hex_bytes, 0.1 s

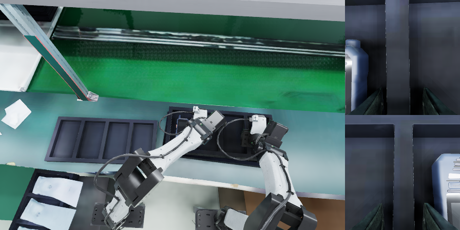R 352 757 262, 5 80 60, 100 -1 -7, 38. L 120 767 279, 2 91 42, 100 1 -9, 39. Camera 837, 2 91 42, 100 -2 0

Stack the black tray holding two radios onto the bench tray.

7EC80980D7F38017FBFFF8067F78058198127F6FFF
